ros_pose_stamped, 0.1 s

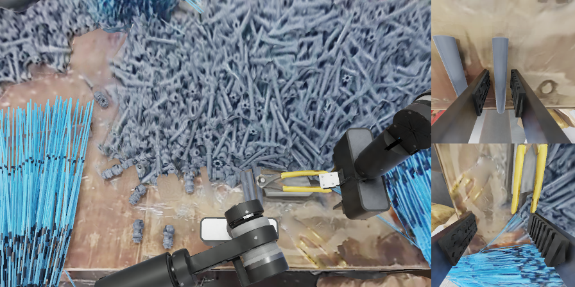R 527 -240 124, 0 0 -100, 100 1 0, 60. L 443 -34 13, 0 -1 -100, 0 -100 1, 26. Camera 348 5 746, 42 1 -91, 0 -100 -1
right_pose: {position: {x: 0.5268, y: -0.2397, z: 0.1236}, orientation: {x: -0.702, y: -0.712, z: 0.000, w: 0.002}}
right_gripper: {position: 0.0603}
left_pose: {position: {x: 0.4430, y: -0.0337, z: 0.0129}, orientation: {x: 1.000, y: -0.002, z: -0.002, w: 0.003}}
left_gripper: {position: 0.0261}

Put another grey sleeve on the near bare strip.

right_pose: {position: {x: 0.5266, y: -0.2397, z: 0.1236}, orientation: {x: -0.702, y: -0.713, z: 0.000, w: 0.002}}
right_gripper: {position: 0.0601}
left_pose: {position: {x: 0.4419, y: -0.0340, z: 0.0226}, orientation: {x: 1.000, y: -0.002, z: -0.002, w: 0.003}}
left_gripper: {position: 0.0254}
